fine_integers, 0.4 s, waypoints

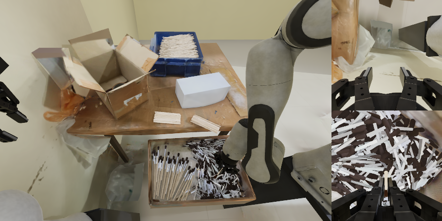R 113 -173 -158, -21 11 -97, -90 -42 14, 6. L 246 471 287, 0 0 -100, -100 6 0, 46. Camera -5 150 561, 61 -15 -78, -23 -97 0
11339,-17312,-15849,26026,-16833,-3642,578,24568,47069,28706,21516,-22852,13,4569

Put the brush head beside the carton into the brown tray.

12470,-16541,-18141,26397,-16690,-3397,0,24572,47085,28680,21532,-22856,-2,4586
